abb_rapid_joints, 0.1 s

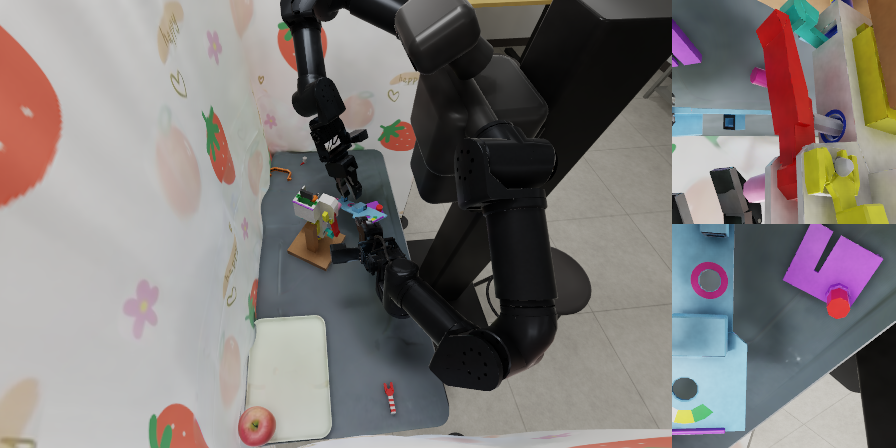R joints -105 -33 138 -122 49 -29 8, 213 -51 192, -29 41 -87, -62 61 50, 42. L joints -6 64 -63 -123 110 17 -2, 193 30 158, 14 -90 -41, -2 -41 91, 4. Camera 323 575 956, -5 -56 -83, -100 10 0
T_ROB_R: MoveAbsJ [-104.8,-32.9,137.7,-122.3,48.5,-29.1,8.5], vmax, fine, tool0;
T_ROB_R: g_MoveTo 41.5;
T_ROB_L: MoveAbsJ [-6.3,64.4,-63.2,-123.1,109.8,16.7,-2.2], vmax, fine, tool0;
T_ROB_L: g_MoveTo 4.2;

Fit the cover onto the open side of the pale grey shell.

T_ROB_R: MoveAbsJ [-102.5,-32.0,137.7,-120.2,50.0,-29.2,5.7], vmax, fine, tool0;
T_ROB_R: g_MoveTo 41.4;
T_ROB_L: MoveAbsJ [-7.4,65.1,-62.8,-125.7,110.8,17.0,3.3], vmax, fine, tool0;
T_ROB_L: g_MoveTo 0.0;
